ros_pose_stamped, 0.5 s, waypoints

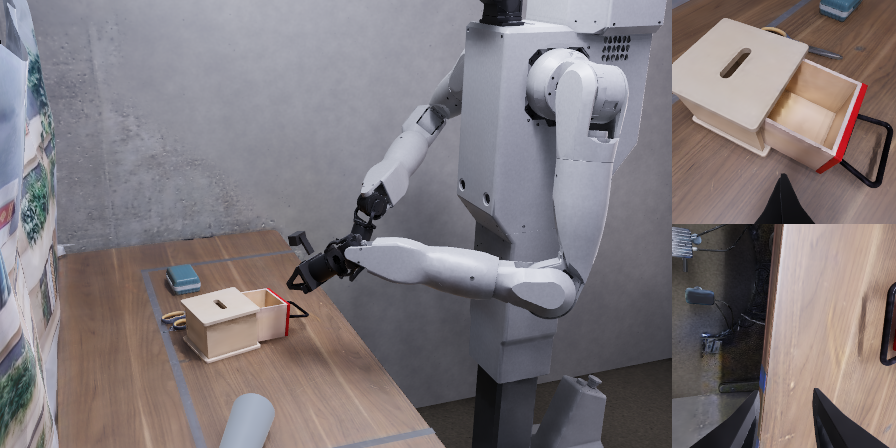R 368 -257 98, 38 14 -92, 91 12 40, 34. L 574 -80 179, 54 -61 -58, -75 -66 0, 0. Base. Head 0 55. Camera 1001 1513 936, -30 -89 -34, -95 32 0
right_pose: {position: {x: 0.3681, y: -0.2567, z: 0.0980}, orientation: {x: 0.637, y: 0.742, z: 0.179, w: 0.101}}
right_gripper: {position: 0.0338}
left_pose: {position: {x: 0.5741, y: -0.0802, z: 0.1789}, orientation: {x: 0.810, y: -0.365, z: 0.420, w: 0.186}}
left_gripper: {position: 0.0000}
base: {forward: 0.0000, left: 0.0000, turn_left: 0.000}
head: {pan: 0.000, tilt: 0.957}

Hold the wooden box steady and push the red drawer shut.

right_gripper: {position: 0.0346}
left_pose: {position: {x: 0.5740, y: -0.0802, z: 0.1787}, orientation: {x: 0.810, y: -0.365, z: 0.419, w: 0.187}}
base: {forward: 0.0235, left: 0.0061, turn_left: 0.000}
